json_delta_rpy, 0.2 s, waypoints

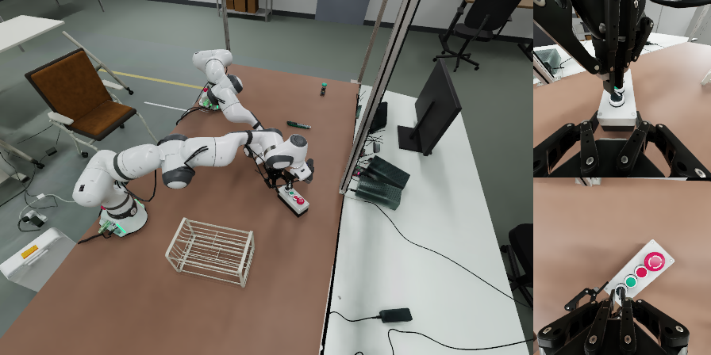R 702 -147 112, -5 12 -99, 16 -98 -13, 17. L 676 -133 51, 68 -48 -56, -58 -81 -1, 71. Camera 814 -944 1130, -18 61 -77, 96 30 1

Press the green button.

{"right": {"position": {"x": 4.2, "y": -7.2, "z": 4.3}, "rotation": {"roll": 4.2, "pitch": -3.7, "yaw": 9.7}, "grip": 0.20}, "left": {"position": {"x": 0.4, "y": -0.3, "z": 0.9}, "rotation": {"roll": 0.0, "pitch": 0.3, "yaw": -0.9}, "grip": 0.35}}
